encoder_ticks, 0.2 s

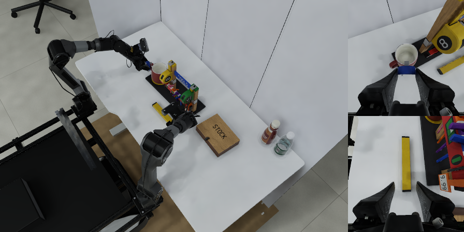R joints 23 97 -56 39 46 -98, 278 -95 59, 4 51 -86, 100 3 7, 52. L joints -9 76 -54 -13 37 23, 335 226 140, 53 -22 -82, -40 -92 -1, 42. Camera -151 -672 1291, 31 42 -85, 81 -59 0
2313,3151,1415,2488,2577,936,52,1948,2912,1435,1896,2474,2315,42

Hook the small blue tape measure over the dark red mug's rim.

2312,3153,1416,2486,2576,937,52,1946,2937,1434,1888,2458,2327,0
